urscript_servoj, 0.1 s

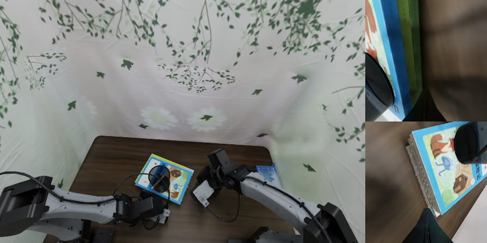R joints 36 74 44 -31 -19 -103, 209 -99 100, 18 53 -83, 53 66 53, 0. L joints -74 79 29 -15 -32 43, 159 90 34, 60 -20 -77, -73 26 -63, 0. Camera -112 -33 826, 68 2 -73, 6 -100 3
servoj([0.6339, 1.2847, 0.7609, -0.5438, -0.3246, -1.8020]) # right
rq_move(255) # right
servoj([-1.2883, 1.3805, 0.5133, -0.2694, -0.5539, 0.7475]) # left
rq_move(255) # left

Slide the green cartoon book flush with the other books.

servoj([0.5959, 1.2693, 0.7166, -0.5154, -0.3750, -1.7294]) # right
servoj([-1.2828, 1.3868, 0.5253, -0.2662, -0.5411, 0.7548]) # left
